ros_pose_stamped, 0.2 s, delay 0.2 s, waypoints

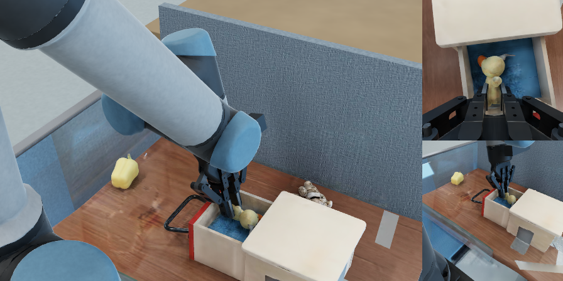R 356 -10 84, -4 -30 -95, -99 13 0, 14. Camera -243 -324 717, 69 41 -59, 51 -86 0
pose: {position: {x: 0.3559, y: -0.0099, z: 0.0842}, orientation: {x: 0.650, y: -0.744, z: 0.103, w: 0.116}}
gripper: {position: 0.0142}

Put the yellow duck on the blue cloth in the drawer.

pose: {position: {x: 0.3580, y: -0.0017, z: 0.1168}, orientation: {x: 0.650, y: -0.743, z: 0.104, w: 0.115}}
gripper: {position: 0.0256}
